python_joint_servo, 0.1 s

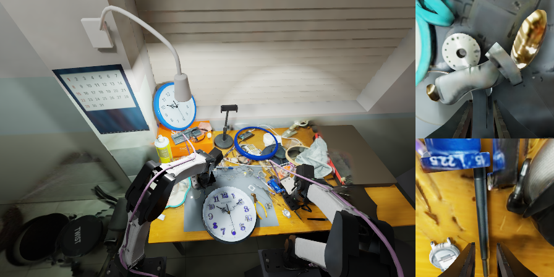R joints -17 74 33 -37 6 -36, 204 -368 41, 15 -17 -97, 30 -93 21, 17. L joints -42 123 88 -55 -5 -58, 310 31 31, 7 6 -100, 28 -96 -4, 17. Camera -66 27 822, 65 -4 -76, -6 -100 0
right.servo_j([-0.300, 1.296, 0.575, -0.649, 0.113, -0.631])
right.gripper.move(0.017)
left.servo_j([-0.728, 2.143, 1.538, -0.960, -0.094, -1.008])
left.gripper.move(0.017)

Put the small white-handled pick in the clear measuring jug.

right.servo_j([-0.304, 1.396, 0.606, -0.649, 0.103, -0.643])
left.servo_j([-0.731, 2.178, 1.572, -0.967, -0.095, -1.003])
